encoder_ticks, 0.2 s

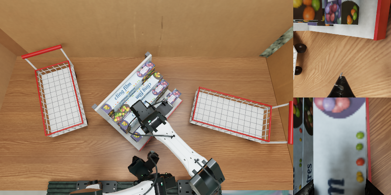R joints 41 108 90 -62 24 83, 343 -49 147, 40 -21 -89, -67 -73 -13, 37. L joints -80 97 62 -77 -40 -44, 141 59 115, 60 39 -70, -47 -54 -70, 0. Camera 151 2 988, 32 0 -95, -1 -100 0
2516,3274,3070,1345,2323,2988,37,1134,3155,2751,1174,1588,1547,0

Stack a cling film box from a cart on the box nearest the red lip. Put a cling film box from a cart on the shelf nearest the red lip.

2518,3276,3070,1357,2317,2980,0,1134,3155,2751,1174,1588,1547,0
